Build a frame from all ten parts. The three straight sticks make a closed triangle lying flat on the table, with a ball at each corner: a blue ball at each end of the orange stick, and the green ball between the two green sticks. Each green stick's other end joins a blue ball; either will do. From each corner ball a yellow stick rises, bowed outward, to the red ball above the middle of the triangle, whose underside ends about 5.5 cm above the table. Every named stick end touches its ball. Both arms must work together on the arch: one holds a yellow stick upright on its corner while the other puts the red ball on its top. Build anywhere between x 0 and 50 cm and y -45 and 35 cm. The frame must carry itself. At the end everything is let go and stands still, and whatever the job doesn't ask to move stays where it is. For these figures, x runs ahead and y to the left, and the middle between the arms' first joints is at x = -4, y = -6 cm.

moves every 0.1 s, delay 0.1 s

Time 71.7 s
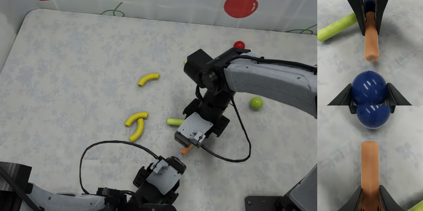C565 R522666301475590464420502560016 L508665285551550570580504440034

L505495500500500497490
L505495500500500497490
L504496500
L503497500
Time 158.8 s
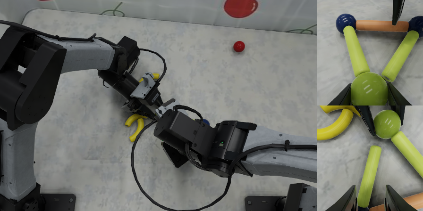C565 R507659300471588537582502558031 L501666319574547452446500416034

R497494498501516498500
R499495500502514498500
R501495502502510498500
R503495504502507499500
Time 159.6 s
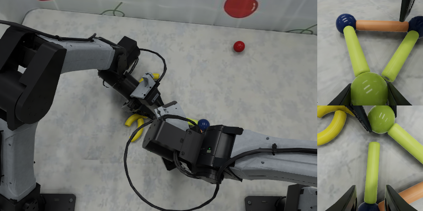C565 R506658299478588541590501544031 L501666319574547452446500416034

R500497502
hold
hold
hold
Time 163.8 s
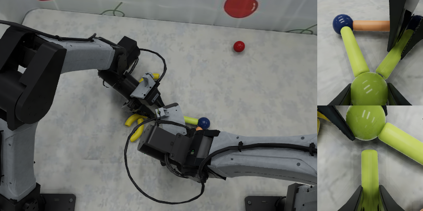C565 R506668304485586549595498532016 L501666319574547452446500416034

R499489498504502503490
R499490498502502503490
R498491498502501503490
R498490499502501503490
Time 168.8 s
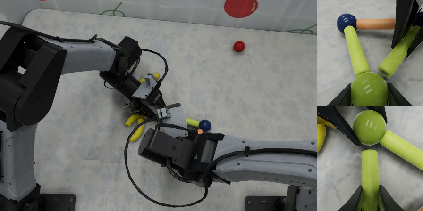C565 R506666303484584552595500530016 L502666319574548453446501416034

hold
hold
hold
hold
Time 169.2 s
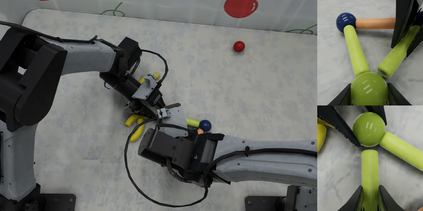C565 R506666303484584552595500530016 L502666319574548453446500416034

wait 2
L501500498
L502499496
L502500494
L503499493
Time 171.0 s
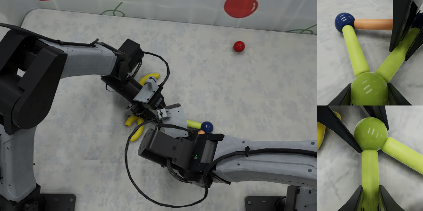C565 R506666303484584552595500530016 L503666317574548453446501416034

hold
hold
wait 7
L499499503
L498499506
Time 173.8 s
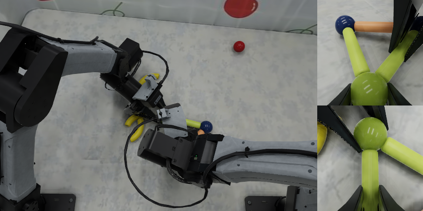C565 R506665303484583553595499530016 L502665317574546452446499416034

L500502502
R499501499 L499502502
R498500499 L499502502
L499502502
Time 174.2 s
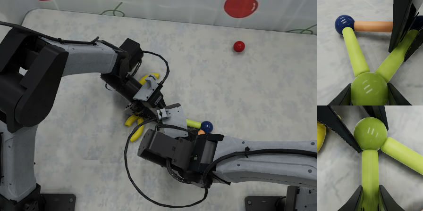C565 R506666303484583553595499530016 L502666317574546452445500416034

L499502502
L499501501
hold
R499500500500500500516 L499501501500500501514
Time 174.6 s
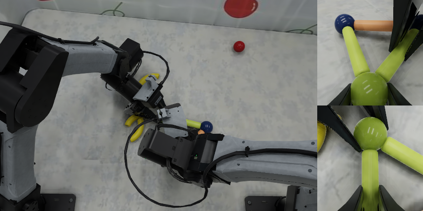C565 R506666303484584552595500530016 L502666317574547452445500416034

R500500500500500500516 L499501501500500501508
R500500501501501500513 L499500501500500500505
R500499502
R500492500 L496490501
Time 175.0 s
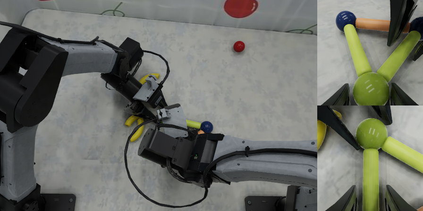C565 R506666303484584551595500531031 L502666318574548453446501416042

R501485498 L492482503
R501478496503504500500 L487474505498497501500
R502473496504506501500 L484469505497494502500
R500475498506512501500 L479469501497488504500
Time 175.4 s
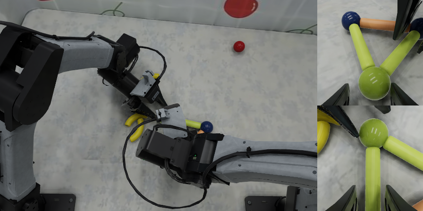C565 R505662301484584551596500530031 L499664321575548455448500415042

R499480501507517500500 L475469499497482506500
R495487504508521498500 L467474496496478508500
R493496507508523497500 L463479500496477508500
R494502508508523496500 L460484502497477507500
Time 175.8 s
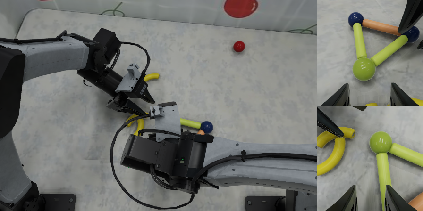C565 R499656301491582557599501515031 L489656320579552468466495406042

R494502509508522496500 L458488501497478507500
R497500508507518497500 L467491499498483506500
R496501508508517497500 L467491498498485505500
R495502508508516496500 L464492496498485505500
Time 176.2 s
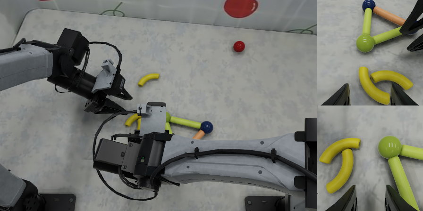C565 R494657303500580560600501498031 L477653321580557482484491402042

R493503508507515496500 L462493494497485505500
R494503507507514496500 L460492492497485506500
R497502506507514495500 L460492490496486506500
R497501506507513495500 L461494488496486505500
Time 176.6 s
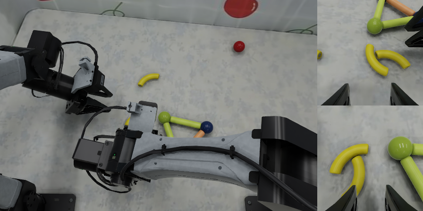C565 R487658305510578562598502482031 L463651322579561497505490401042

R499502505507512494500 L463494487496487505500
R504502504506510494500 L467495486496489505500
R506501503506508494500 L472495487497491504500
R507501502505506494500 L477496486497493504500
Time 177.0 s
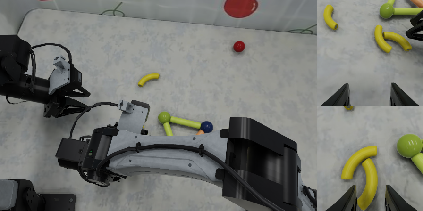C565 R483659307516576563596503473031 L452650322576565507519488403042

R507500502505504494500 L487498486497496502500
R507501502505503493500 L490497487498497502500
R506501501504503493500 L491497489498497502500
R505501501504503494500 L491497490499496502500
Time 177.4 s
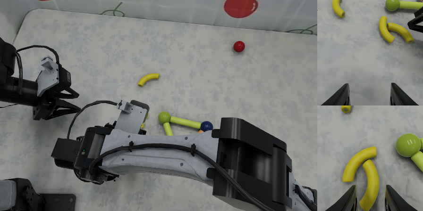C565 R483658307519575563595503468031 L446649321573567511527487405042

R506501501504502494500 L492497490499496501500
R507502501504502493500 L493497490499497501500
R507502502504502493500 L493497490498497501500
R506502502504502493500 L493497491498497501500
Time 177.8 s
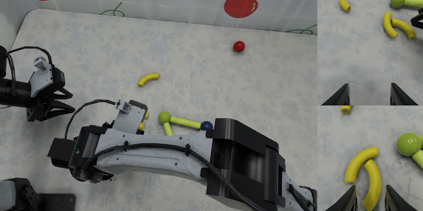C565 R482658307521575563594503465031 L442649321572568514532487406042

R507502501504501493500 L495496491
R508501501504500494500 L498496492
R508501501504500494500 L501496492
R508501501504500494500 L502496493
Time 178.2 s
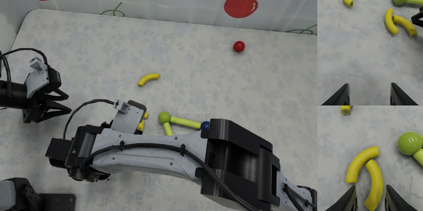C565 R481659307522575563593503464031 L441649320571569515534486407042

R508501501503499494500 L502496494
R507502501503499494500 L502496494
R505502501502500496500 L502497494
R504502500501500497500 L501499495
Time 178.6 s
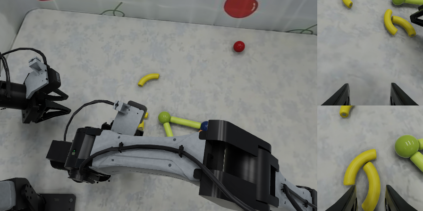C565 R483658308525572565593501464031 L441648319571569516534487407042

R503502500 L501501496
L501501498
hold
hold
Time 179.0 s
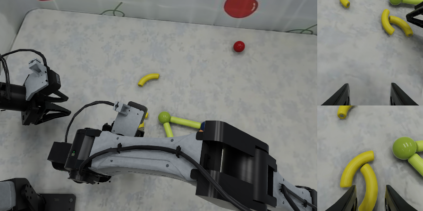C565 R483659308526571565593499464031 L441648318571569515533486407042

hold
hold
hold
hold
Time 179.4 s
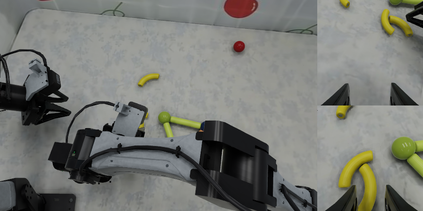C565 R484659308526571565593499464031 L441648318571569515533486407042

hold
R500506503
R502513506
R501512506
R499512507
R497512508
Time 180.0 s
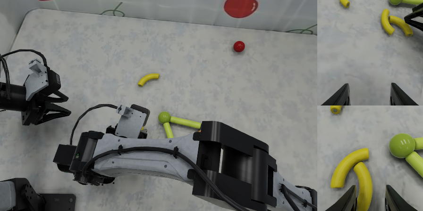C565 R485662308527571565593498464031 L441648318571569515533486407042

R499513510
R499510509
R498510508
R498510507
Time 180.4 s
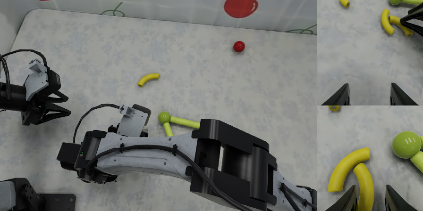C565 R485665309526571565593499464031 L441648318571569515533486407042

R499512507
R500511508
R500511508
R500511508
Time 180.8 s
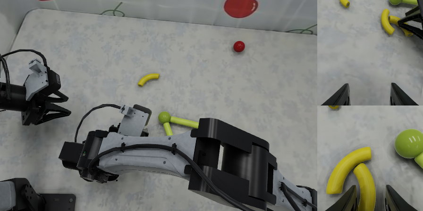C565 R485667310525571565593500464031 L441648318571569515533486407042

R499510506
R499508505
R499506505
R500505505
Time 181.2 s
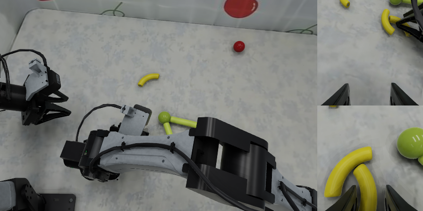C565 R485668310525571565593500464031 L441648318571569515533486407042

R500505505
R500505504
R500503503
hold
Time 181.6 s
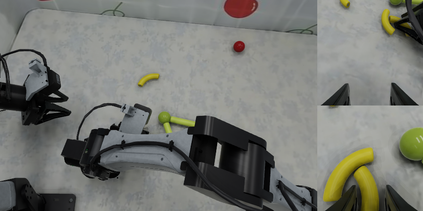C565 R485670311525572565593499464031 L441648318571569515533486407042

hold
hold
R500499500500500500477
R500499500500500500477
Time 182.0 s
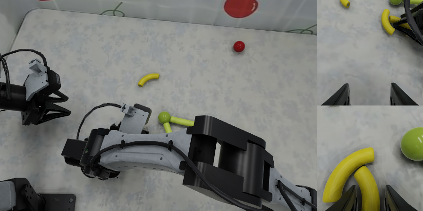C565 R485670311525571565593499464020 L441648318571569515533486407042

R500499500500500500488
R500500499499500500490
R500500499499500500490
R500500499499500500490
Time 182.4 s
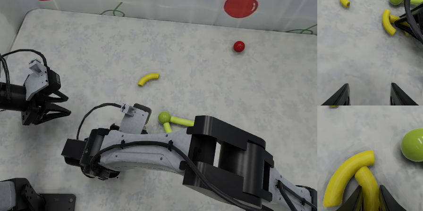C565 R485669312525571566594499465018 L441648318571569515533486407042

R500490500
R500480500
R501476499495504503490
R500473499492508507490
R502474497488512511490
R505474496485515513490
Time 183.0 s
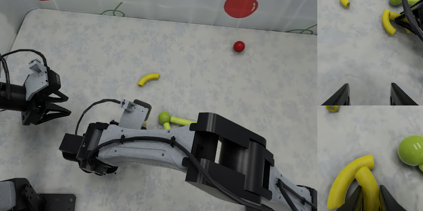C565 R486666313528575561592498460018 L441648318571569515533486407042

R507473493483517515490
R508471492482518516490
R510471491482518517490
R511472490482518516490
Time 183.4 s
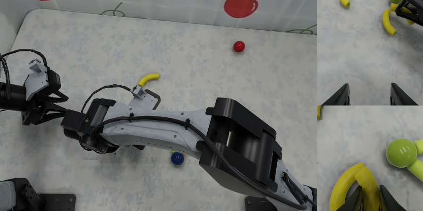C565 R489663314528584546585500447018 L441648318571569515533486407042

R512473489482518516490
R513474489482518516490
R514474488482518517490 L506499500
R516475488481518517490 L512497501501501501500
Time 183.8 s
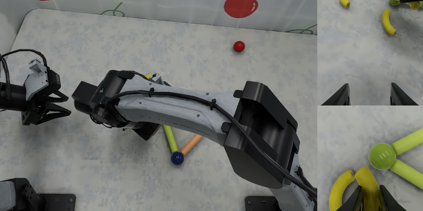C565 R493658314524593527574500433018 L441648318571569515533486407042

R519477487481518516490 L521495502502502502500
R519479486481518515490 L526492503503502502500
R519481486481517515490 L531491504503501503500
R518481486481517516490 L534491506503500504500
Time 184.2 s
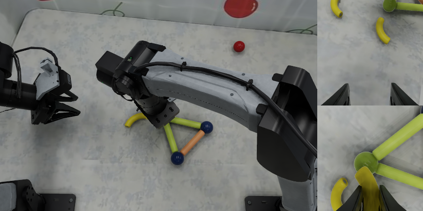C565 R501654315514599505558496419018 L450646317572569512528487405042

R518480486481517516490 L536491508503500505500
R517480486481517516490 L536491510504499505500
R509482486486512513490 L523493513503496505500
R509483486486511513490 L524490516505496505500
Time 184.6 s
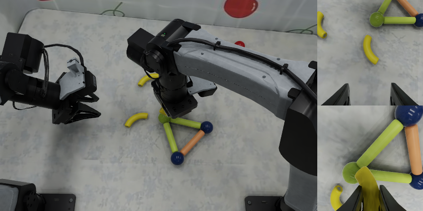C565 R509651316502599488544488411018 L464644315571570506521488403042

R511483486485512514490 L528487518507497505500
R508484487488510512490 L523486518508497504500
R511482490488512513490 L527486519508498504500
R510482489486512514490 L530487520507497504500
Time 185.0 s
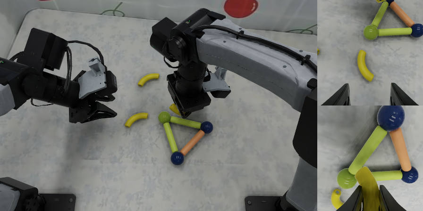C565 R514650316493597478534482408018 L472642316569572507520490403042

R506484487488509512490 L525488519507497503500
R508484489488510513490 L526489518507498503500
R509484488486511514490 L525490519507497503500
R512483488484514516490 L528489520507498503500
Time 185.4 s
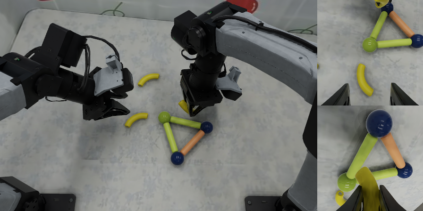C565 R519650315482593468525473407018 L481640317567574506518492402042

R513483491484516517490 L528488518508498503500
R510484489483515518490 L522489519507497503500
R507484488483515518490 L519490518507497502500
R504484489483515518490 L512492518506497501500
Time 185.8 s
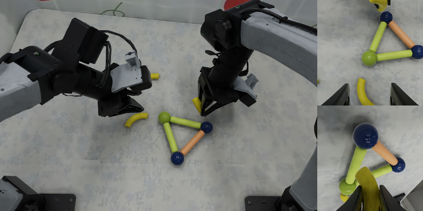C565 R526650316467586460513462408018 L488638317566575506515494401042

R503486489483516518490 L507494516506497501500
R501488490483516518490 L504494516506497501500
R500491490482516518490 L504494515506497500500
R497493492482517518490 L504494515506497500500
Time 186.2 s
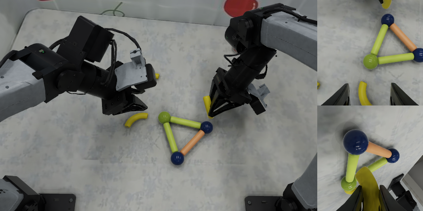C565 R531650315448573456502449414018 L489638318565576507516495401042

R495495492481516517490 L504494514506497500500
R492494493485512514490 L504494512505498500500
R490494496489510512490 L503496508504498500500
R490494496491508511490 L501498505
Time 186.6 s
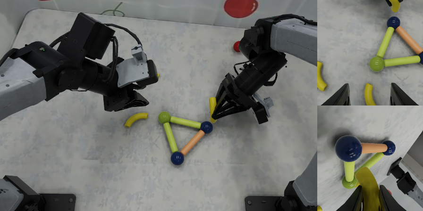C565 R532652314437562454498439421018 L490636321565575511518499402042

R491497497491509510490
R492499499492508509490
R492497500494506508490
R492494500496505507490
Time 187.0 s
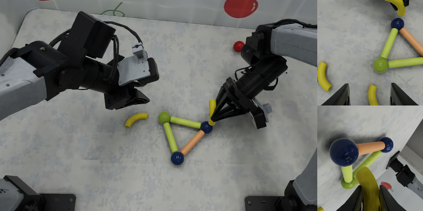C565 R532653313432556454497434425018 L490636322565575513519501402042

R492492500497504506490
R493492500497504506490
R493492500497504505490
R493492499497504505490
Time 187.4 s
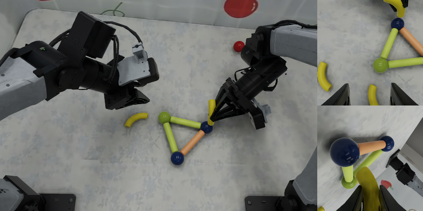C565 R531653313430555454497434425018 L490636322565575513519501402042

R494493499497503504490
R496494499498502503490
R498495500
R499497499
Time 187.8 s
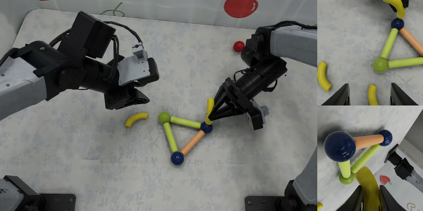C565 R530652313427551455498432426018 L490636322565575513519501402042

R500498498
R500498498
R501499498
R501499498
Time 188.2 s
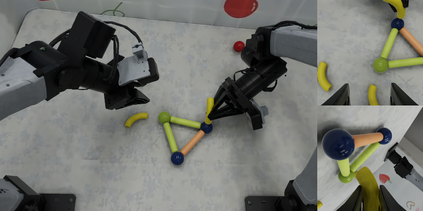C565 R530652313426551455498432427018 L490636322565575513519501402042

hold
hold
hold
hold
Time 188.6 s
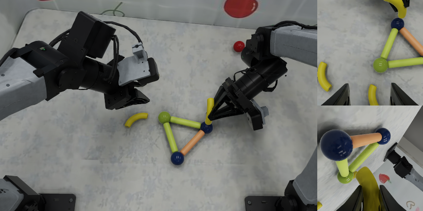C565 R530652313426550455498431427018 L490636322565575513519501402042

R501503500
R502505501
R503508501
R503508501
R503511501
R502512502
R502512502
R502511503
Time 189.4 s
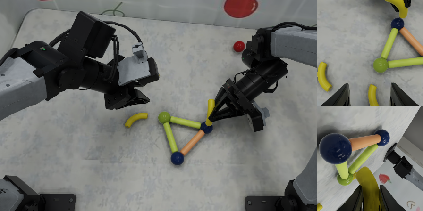C565 R530652312426550455497431428018 L490636322565575513519501402042

R502510503
R502510504
R502510504
R501509503
R501508503
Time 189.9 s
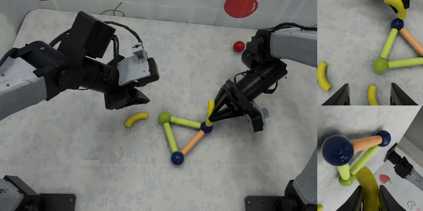C565 R530653313426550455497431428018 L490636322565575513519501402042

R501505502
R501503501
hold
hold
